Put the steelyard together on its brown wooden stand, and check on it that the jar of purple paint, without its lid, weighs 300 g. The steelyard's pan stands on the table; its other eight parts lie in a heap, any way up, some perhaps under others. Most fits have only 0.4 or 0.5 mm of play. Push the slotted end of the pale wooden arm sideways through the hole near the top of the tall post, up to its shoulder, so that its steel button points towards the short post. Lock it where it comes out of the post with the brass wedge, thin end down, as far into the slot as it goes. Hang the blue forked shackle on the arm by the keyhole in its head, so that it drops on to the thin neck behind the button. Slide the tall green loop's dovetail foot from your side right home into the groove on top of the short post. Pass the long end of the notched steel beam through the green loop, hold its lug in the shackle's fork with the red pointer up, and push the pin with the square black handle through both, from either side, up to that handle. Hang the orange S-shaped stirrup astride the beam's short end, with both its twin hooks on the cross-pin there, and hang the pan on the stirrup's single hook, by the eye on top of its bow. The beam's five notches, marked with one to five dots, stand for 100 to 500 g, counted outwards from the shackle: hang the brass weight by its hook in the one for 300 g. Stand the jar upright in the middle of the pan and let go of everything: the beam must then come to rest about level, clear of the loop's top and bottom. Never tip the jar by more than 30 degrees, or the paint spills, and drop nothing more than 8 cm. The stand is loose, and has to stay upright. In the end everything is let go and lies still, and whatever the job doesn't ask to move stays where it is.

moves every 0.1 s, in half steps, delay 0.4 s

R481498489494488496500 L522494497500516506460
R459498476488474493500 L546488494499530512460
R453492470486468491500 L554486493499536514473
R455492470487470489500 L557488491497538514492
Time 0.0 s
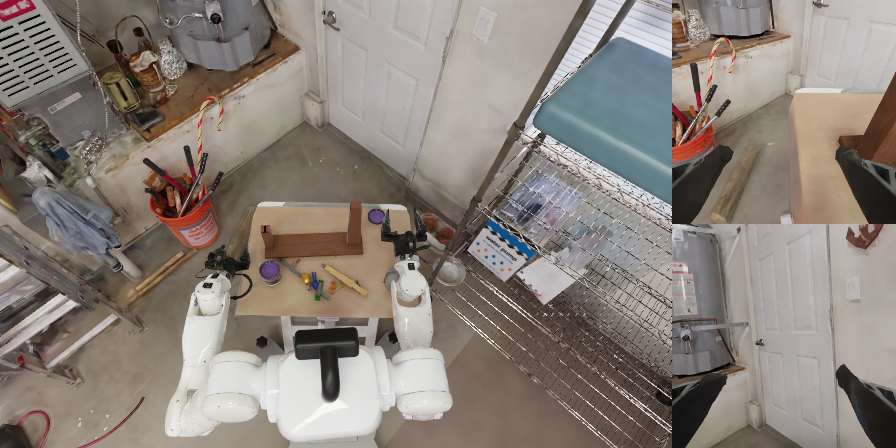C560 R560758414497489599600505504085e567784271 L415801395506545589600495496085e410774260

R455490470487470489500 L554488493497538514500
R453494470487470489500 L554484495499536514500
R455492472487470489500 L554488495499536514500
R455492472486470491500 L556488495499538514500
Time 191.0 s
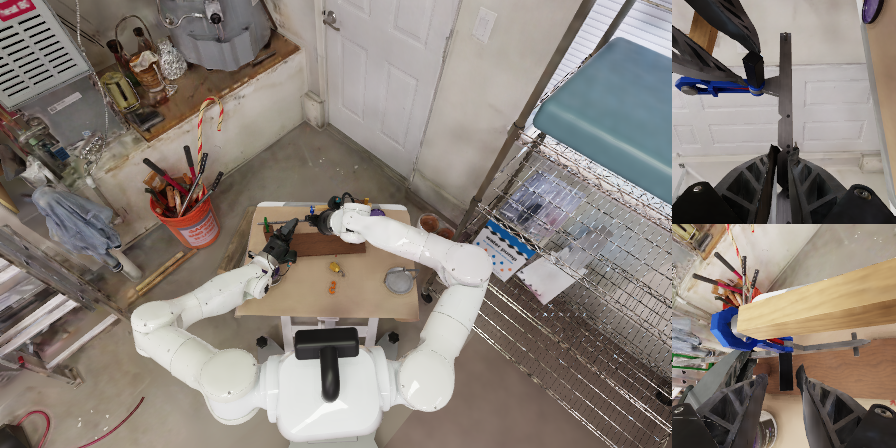C560 R485769405452576544586549509021e585709337 L470774411547499588500600501014e391736306

hold
hold
hold
hold
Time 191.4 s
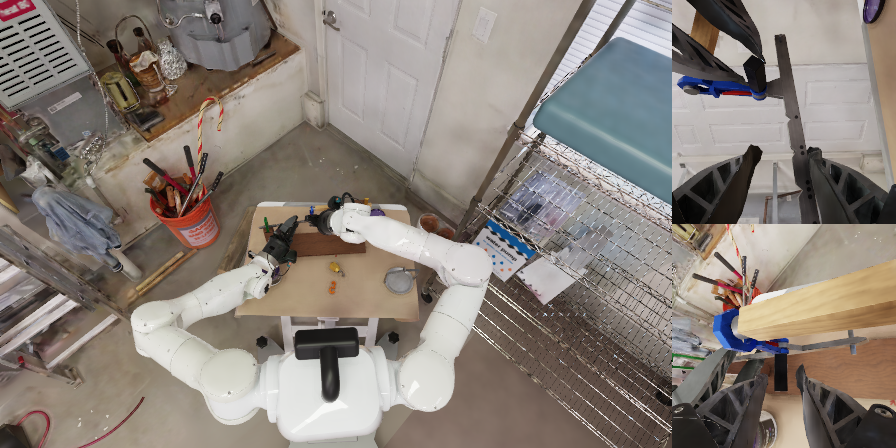C560 R485769405452576544586549509021e586708336 L470774411547499588500600501040e391736306

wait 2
R513482489 L489502479
R523464479 L478502459
R531452475 L475508443496500504512
R533452472504498500500 L483510439492500506512
R551470474516494499500 L506516456485500513507
R563486477526490497500e571520445 L525520475479502519500
R553502479518492497500e554524455 L527506487483502513500
R549504478518490497500 L525508489485502515500
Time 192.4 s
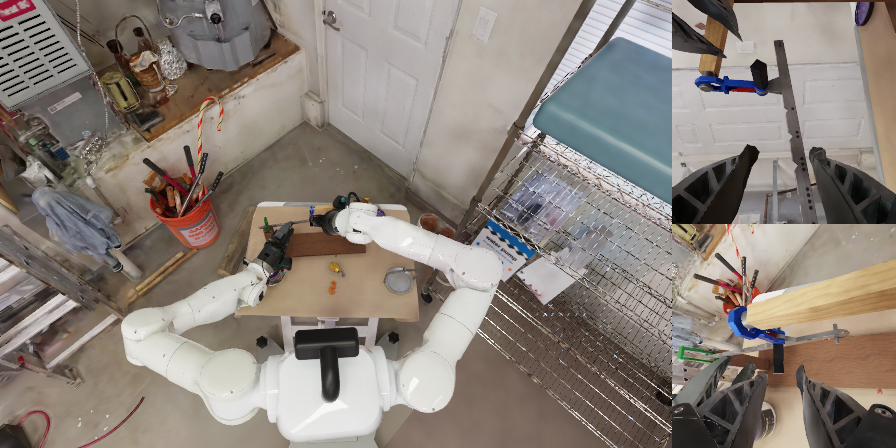C560 R490763401452576544587549509021e591706333 L466774403546501589498600500048e388734301

R559500481526488495500 L531518487479500519500
R553508483520494497500 L531508489483502513500
R549508478520492497500 L533506490485502513500
R559504479526488495500 L531518489479500521500
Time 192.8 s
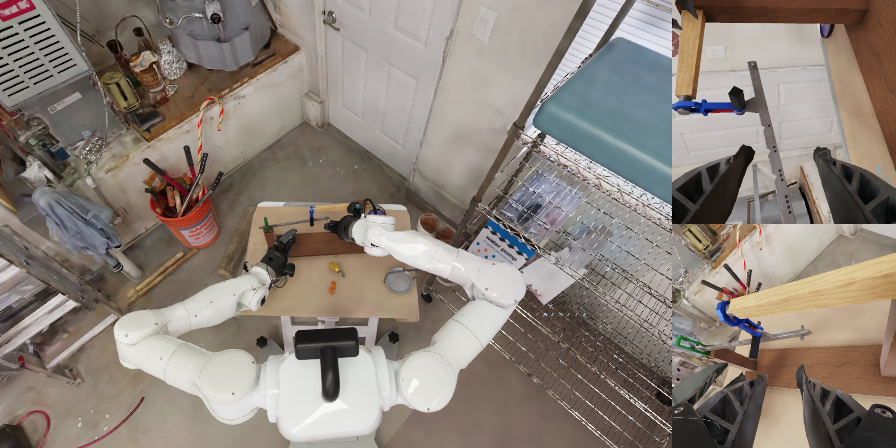C560 R501760398451570552587545521021e602708323 L469779399545518587486598486052e386731299

R553508481518492497500 L533510488485504515500
R549508480518492497500 L531506489485504513500e515498525
R559504479526490495500 L529520487479500519500
R555508483518494497500 L532504494485502513500
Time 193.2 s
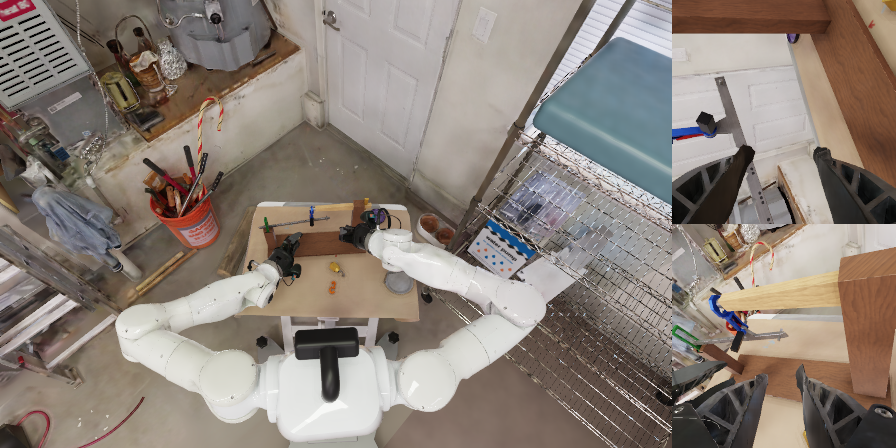C560 R513760395449561561586537535021e612711312 L474783397541536584474593472052e388729303

R551508480518492497500 L530506493485502515500
R559504481526490497500 L529516489479500521500
R553510483518494497500 L528510493485502515500
R551508482518492497500 L524512495485502515500
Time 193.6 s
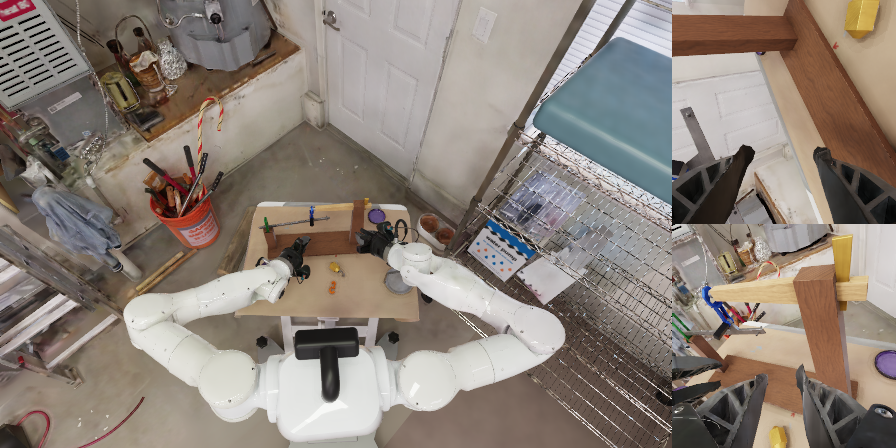C560 R524761392447552567585527545021e619713297 L479786394537552577463584461052e391728309

R559502481526490497500 L524522491479500521500
R559510485518496497500 L526510493483500515500
R557510485518494497500 L524510495483500515500
R563502483526490495500 L526518493479500521500
